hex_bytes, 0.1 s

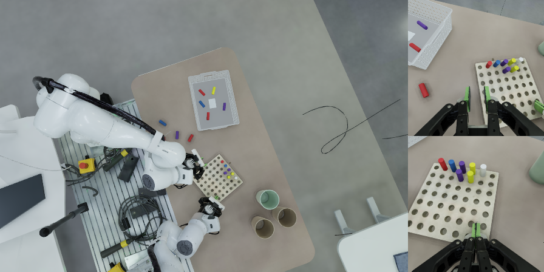R 59 1408 -119, 40 76 51, 79 0 -62, 0. L -6 1340 57, 61 75 26, 53 -14 -84, 29. Camera 1437, 0 99 14, 100 0 0

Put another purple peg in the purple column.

800800800800800800FFB7F376F80183D78A74CAA2
